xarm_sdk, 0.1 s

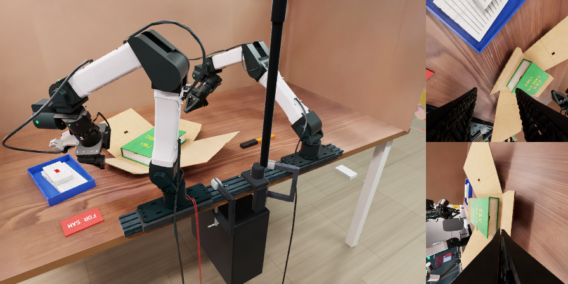R 446 11 82, -16 80 -58, 36 -50 -79, 0. L 193 389 111, 34 -27 -90, 80 -43 43, 62. Camera -592 453 565, 76 -42 -49, -48 -88 0
right.set_servo_cartesian([445.9, 11.5, 82.1, -126.1, -12.4, 19.8])
right.set_gripper_position(0)
left.set_servo_cartesian([192.6, 388.8, 110.8, 154.5, 3.8, 60.0])
left.set_gripper_position(596)

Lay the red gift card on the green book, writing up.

right.set_servo_cartesian([448.8, -7.8, 61.5, -128.9, -10.7, 19.4])
left.set_servo_cartesian([159.6, 416.9, 103.5, 163.5, 3.0, 72.0])
left.set_gripper_position(655)
